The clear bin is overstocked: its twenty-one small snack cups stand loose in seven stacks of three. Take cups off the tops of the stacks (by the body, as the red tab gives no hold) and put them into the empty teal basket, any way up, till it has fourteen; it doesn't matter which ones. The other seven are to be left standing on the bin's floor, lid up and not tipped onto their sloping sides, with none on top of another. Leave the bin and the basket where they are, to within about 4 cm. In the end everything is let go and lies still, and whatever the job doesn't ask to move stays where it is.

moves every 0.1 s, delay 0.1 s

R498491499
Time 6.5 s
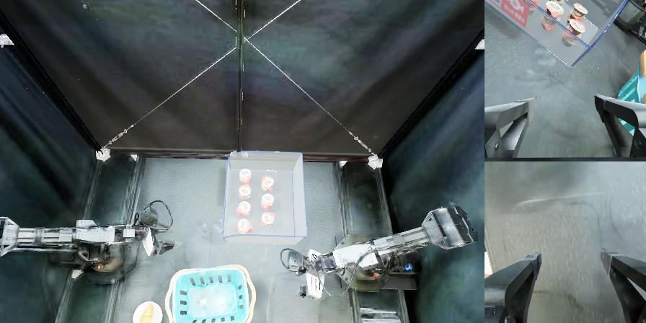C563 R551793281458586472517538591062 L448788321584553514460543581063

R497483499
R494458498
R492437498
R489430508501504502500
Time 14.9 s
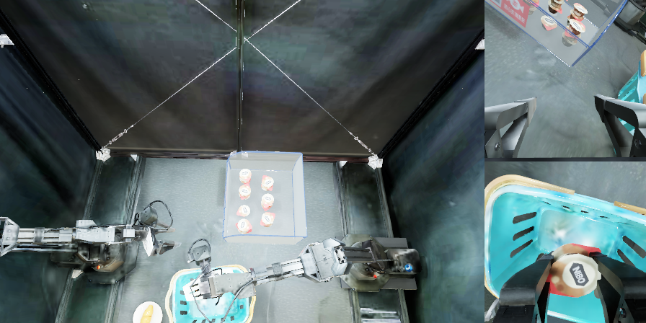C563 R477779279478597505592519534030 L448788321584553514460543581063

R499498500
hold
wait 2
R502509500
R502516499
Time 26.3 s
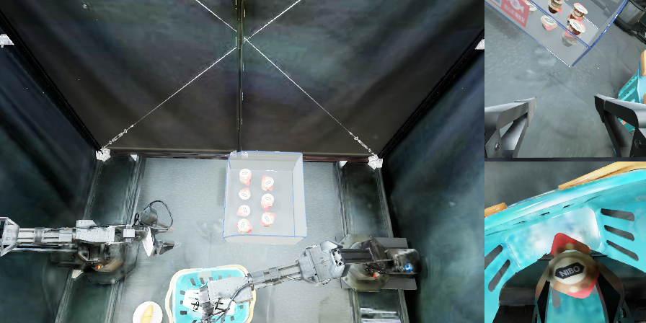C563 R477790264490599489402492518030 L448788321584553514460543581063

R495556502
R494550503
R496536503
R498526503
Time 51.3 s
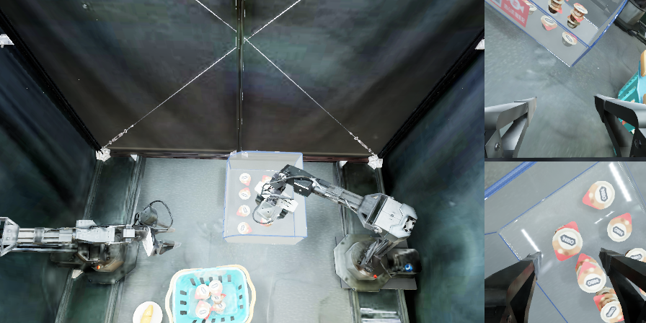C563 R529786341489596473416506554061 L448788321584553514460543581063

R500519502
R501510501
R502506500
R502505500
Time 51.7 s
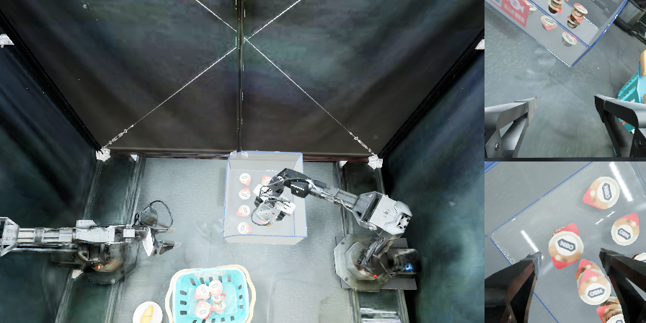C563 R529791342489595473416506554061 L448788321584553514460543581063

R502505499
R502505500
R501504500
R501503501
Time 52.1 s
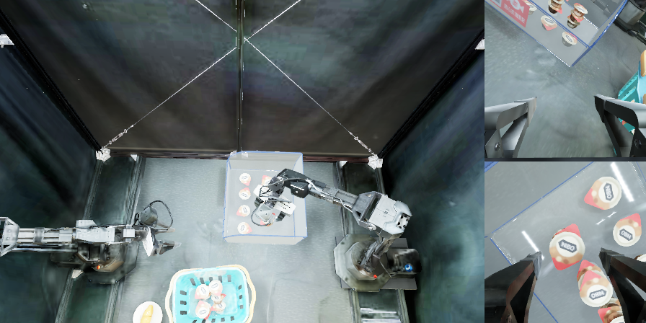C563 R529792341489595472416507554061 L448788321584553514460543581063

hold
hold
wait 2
R502507498
R503515495
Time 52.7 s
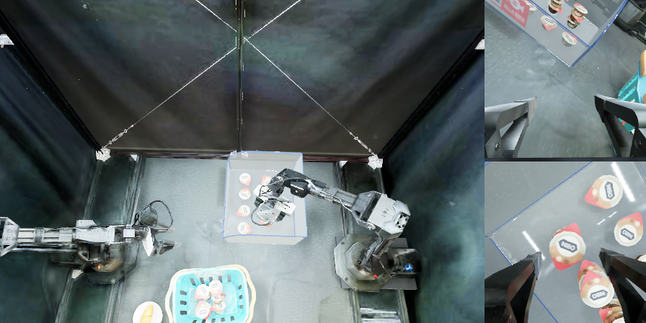C563 R529793341489595471416507554061 L448788321584553514460543581063

R502526495500499500496
R501535495
R498532497
R496526498
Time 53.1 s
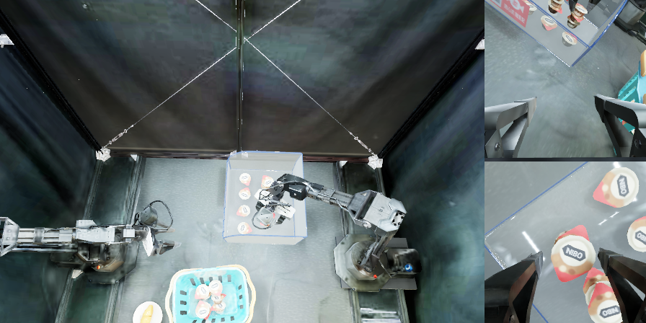C563 R530802341490595471416507554058 L448788321584553514460543581063

R496514498
R498506496
R498501496
R498500496
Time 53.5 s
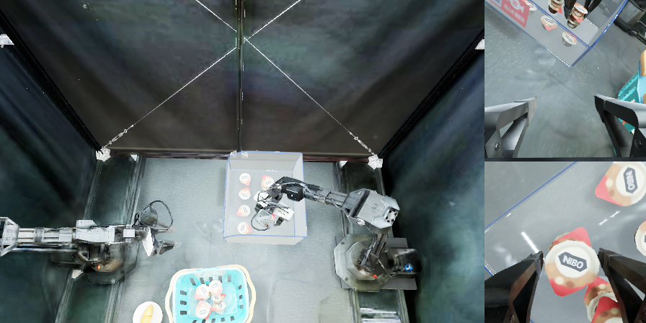C563 R530807341489595472417507555058 L448788321584553514460543581063

R499500496500498500494
R499500496500499500494
R499500497500499500488
R499500498500499500488
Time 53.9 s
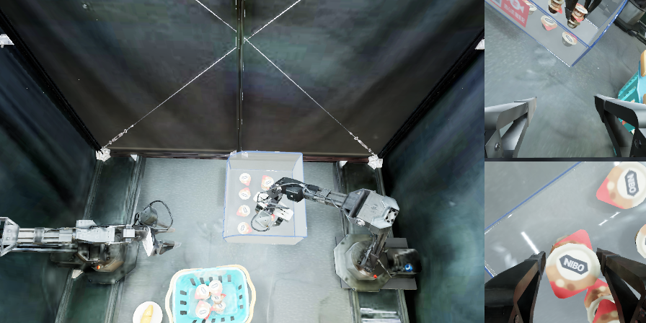C563 R530807340490595471416507554051 L448788321584553514460543581063

R499500499500500500488
R500500500500500500488
R498491501500500500488
R497481502500500500488
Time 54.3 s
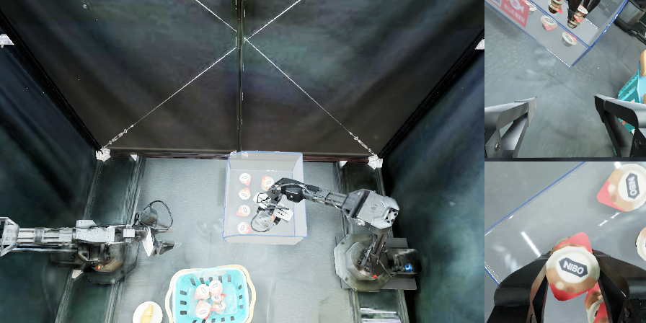C563 R530807340490595471416507553034 L448788321584553514460543581063

R495457503501500501488
R494436504502501502488
R494420504502501503494
R495416504502501502494
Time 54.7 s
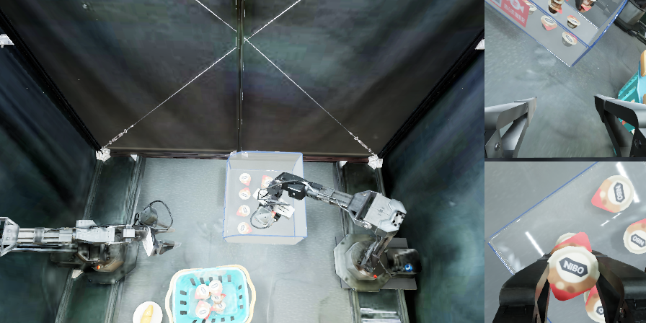C563 R529794340491595470416509554030 L448788321584553514460543581063

R494422494502501502494
R491430484502502502504
R479450464502502502500
R470468449502502502500
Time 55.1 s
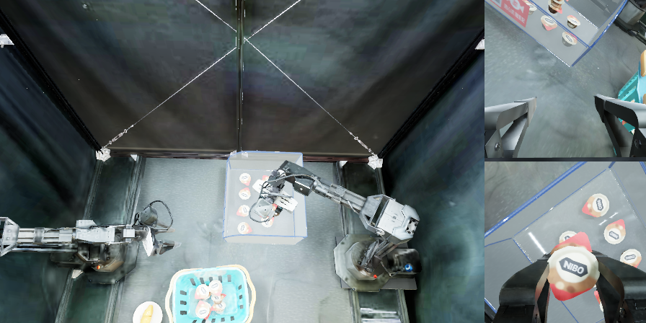C563 R527771336491595470418509556031 L448788321584553514460543581063

R462482439502501503500
R459487435502501503500
R456491435501502503500
R456495436501502502500
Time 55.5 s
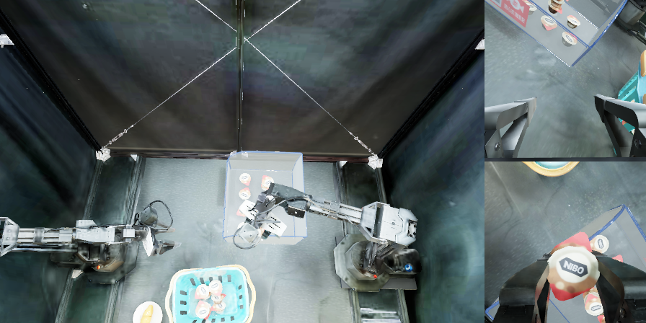C563 R515766314490595471419509558031 L448788321584553514460543581063

R457499437501502502500
R457502436501503503500
R458508437501503503500
R459513438501502503500
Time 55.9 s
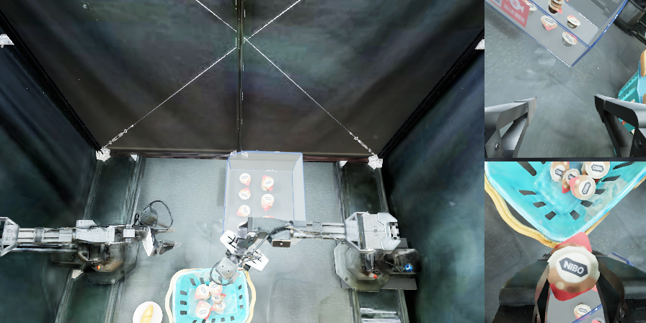C563 R501769291490596472421509561031 L448788321584553514460543581063

R461517445500501503500
R463518452500501504500
R471512467500502504500
R478504478500502504500
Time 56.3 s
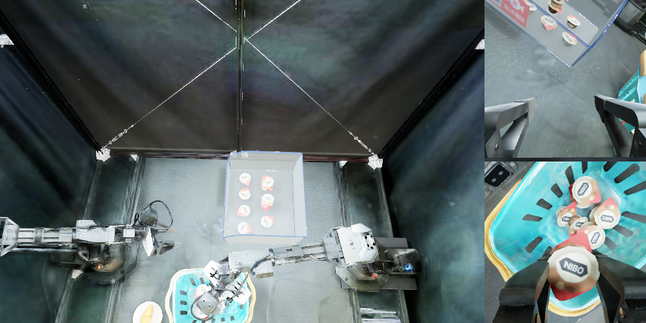C563 R490778271490596473422509562031 L448788321584553514460543581063

R485497490500501503500
R490492497500501503500
R493490501500501503500
R494489501500501504500
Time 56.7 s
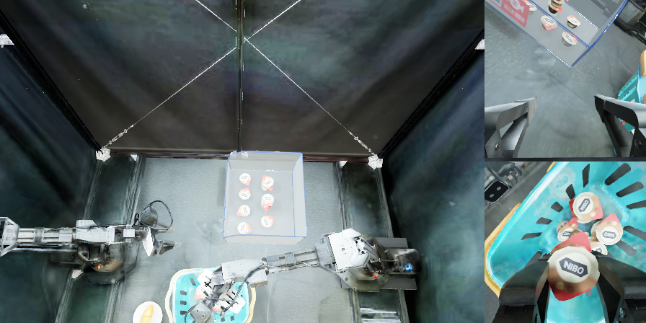C563 R486780267490596473422509562031 L448788321584553514460543581063

R494490501500501504500
R494490501500501503500
R496490500499501503500
R498493500
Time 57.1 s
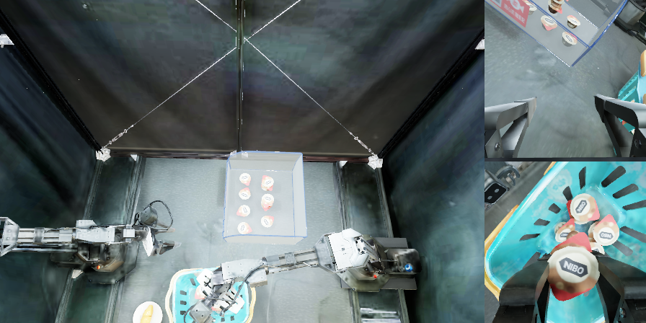C563 R485779268488596473422508562031 L448788321584553514460543581063

R498495500
R499495500
R500496501
R500496500
R500496500
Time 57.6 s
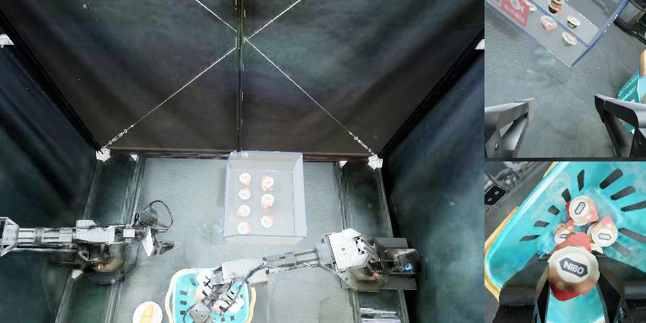C563 R485779267487595473422507563031 L448788321584553514460543581063

hold
hold
hold
hold
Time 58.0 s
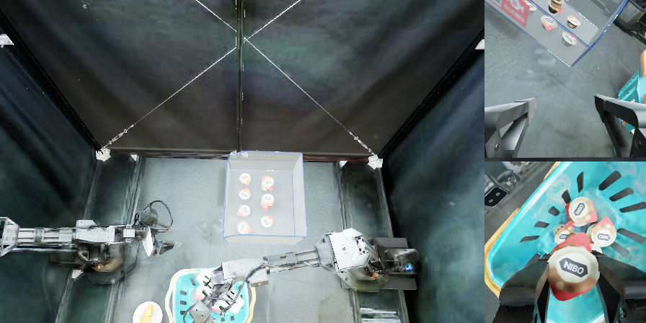C563 R485778267486595473422507563031 L448788321584553514460543581063

hold
R502510500
R504521502
R505542502
R504558501
R501559501
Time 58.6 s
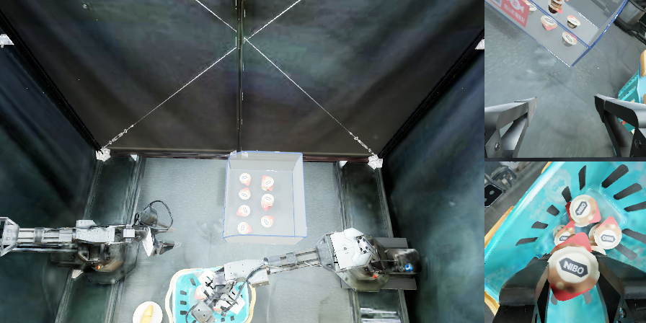C563 R485785267485595472423506563030 L448788321584553514460543581063

R500559500
R500547500501499497500
R502537500501499496500
R503524501501499497500
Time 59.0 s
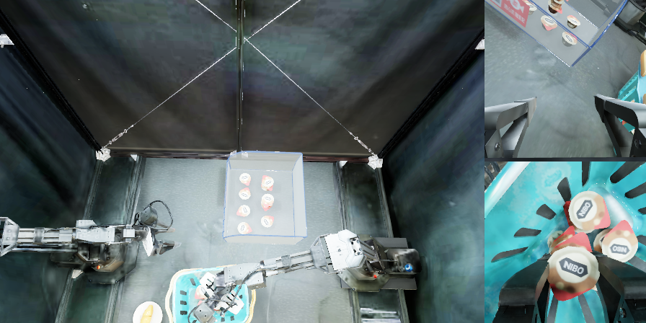C563 R484798267484595472423505563030 L448788321584553514460543581063

R504519501501499497500
R504515501501499497519
R505514501501499497519
R505514501501499497512
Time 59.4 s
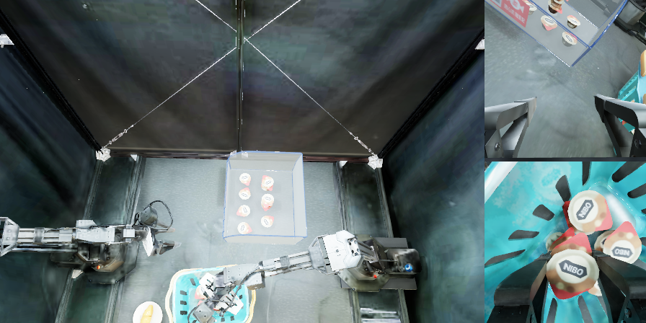C563 R484800267484595472423505563041 L448788321584553514460543581063

R504514502501500497500
R502502501
R499489500
R497464499
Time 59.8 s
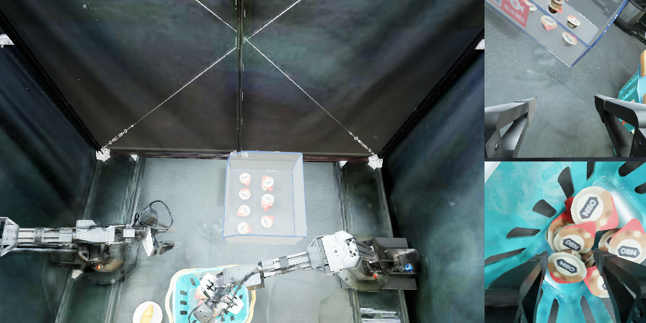C563 R485802268487595473422507563048 L448788321584553514460543581063

R494441499
R496423503500500502514
R498414506500500502514
R509425522501500502508
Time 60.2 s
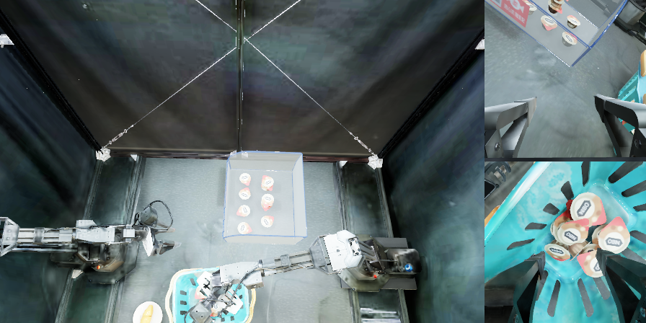C563 R485787267490596473422509562057 L448788321584553514460543581063

R520439540502500501500
R526461560503501501500
R531480570504501499500
R534493574504501498500
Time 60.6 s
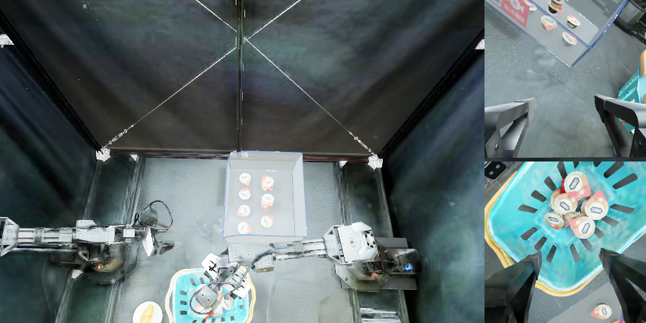C563 R491770281490597476421507561061 L448788321584553514460543581063

R535497573504500497500
R536498572504500497500
R536498572505500497500
R536499571505500496500
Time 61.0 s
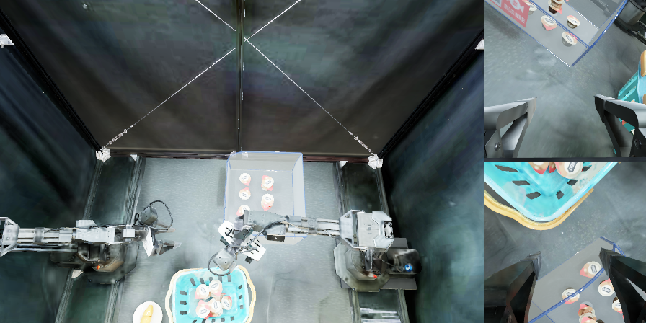C563 R502769303493598480421507561061 L448788321584553514460543581063

R536499571505500496500
R536499571505500496500
R536499572505500497500
R537502571504500497500
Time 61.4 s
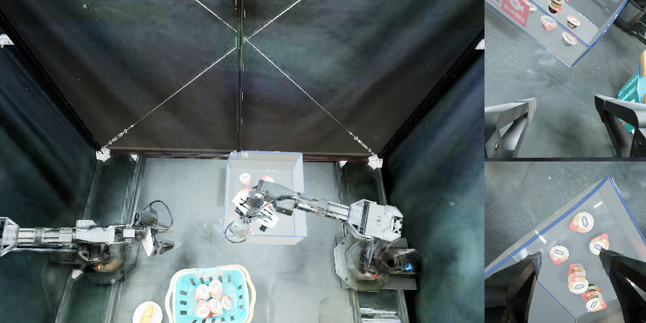C563 R515769331498599487420507559061 L448788321584553514460543581063

R538505570504501496500
R535520560503501497500
R532536550503501497500
R519550531502500497500
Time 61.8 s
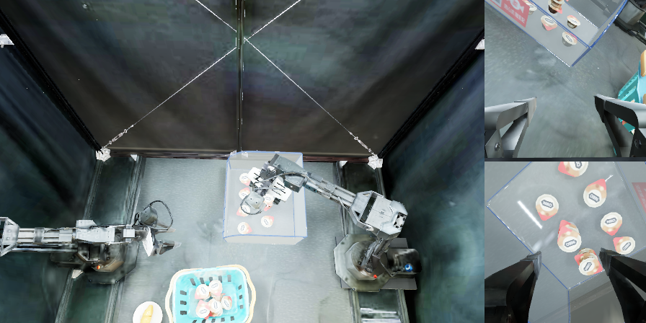C563 R527773355500600491420505559061 L448788321584553514460543581063

R509557518501500497500
R502547507
R500534504
R501519502
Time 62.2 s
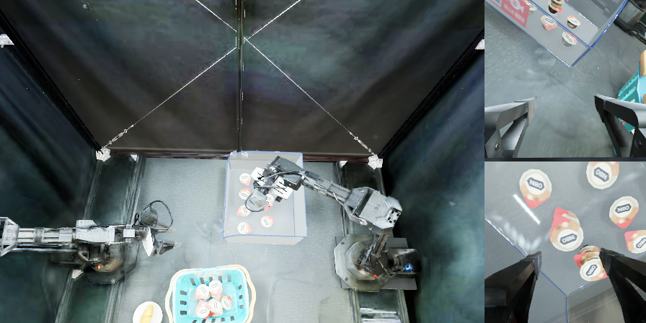C563 R530789361502600493420505560061 L448788321584553514460543581063

R502510501
R503506500
R503506500
R503505500
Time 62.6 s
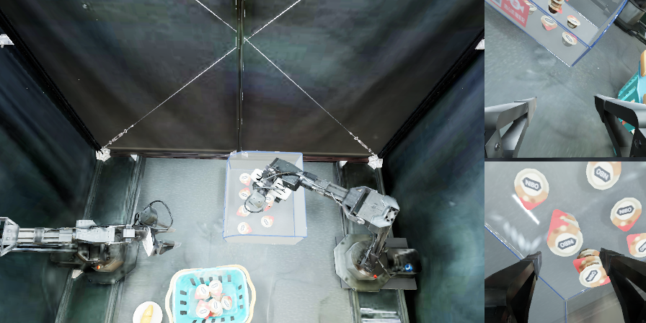C563 R530791361502600493420505560061 L448788321584553514460543581063

R502503500
R502502500
R502502500
hold
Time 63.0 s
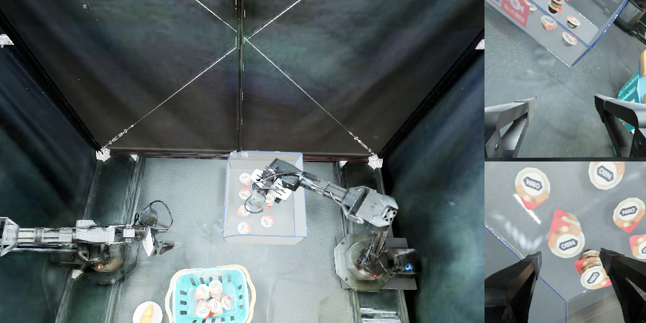C563 R530792361503600493420506559061 L448788321584553514460543581063

hold
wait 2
R501507497
R502515494
R501526494500499500496
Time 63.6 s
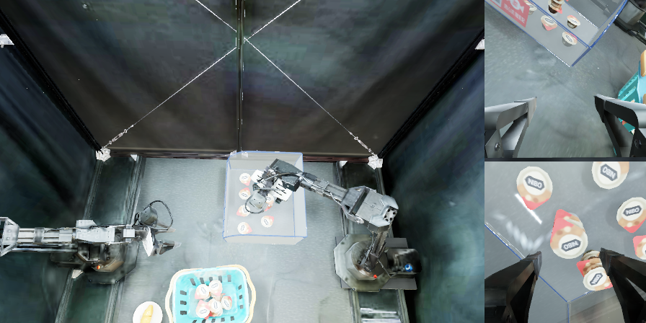C563 R531793361503600493420507560061 L448788321584553514460543581063

R498533493
R496531495
R494525497
R495515497
